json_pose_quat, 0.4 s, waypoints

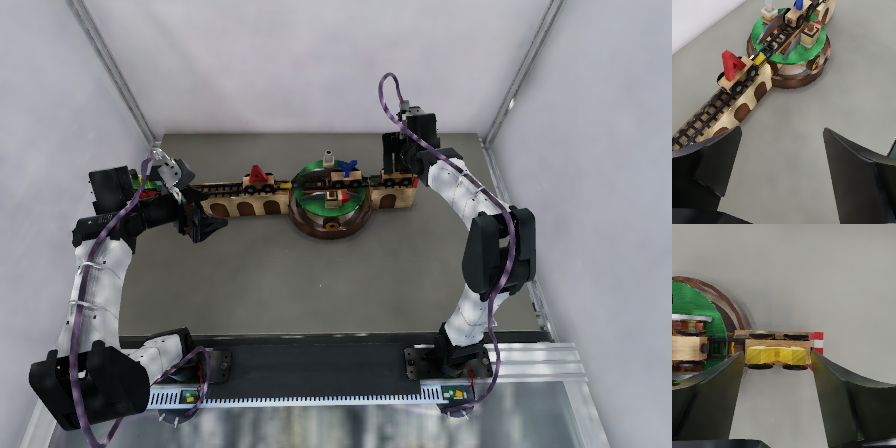R 478 -222 181, 78 7 -62, 10 -99 1, 69. L 281 228 254, 56 -75 -34, -80 -61 2, 84. Camera -184 -23 902, 54 -2 -84, -2 -100 2
{"right": {"position": [0.478, -0.222, 0.181], "rotation": [0.016, -0.899, -0.049, -0.436], "gripper": 0.069}, "left": {"position": [0.281, 0.228, 0.254], "rotation": [0.260, 0.737, -0.360, 0.510], "gripper": 0.084}}

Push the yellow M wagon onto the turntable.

{"right": {"position": [0.488, -0.216, 0.167], "rotation": [0.017, -0.899, -0.047, -0.435], "gripper": 0.060}, "left": {"rotation": [0.261, 0.737, -0.359, 0.510]}}
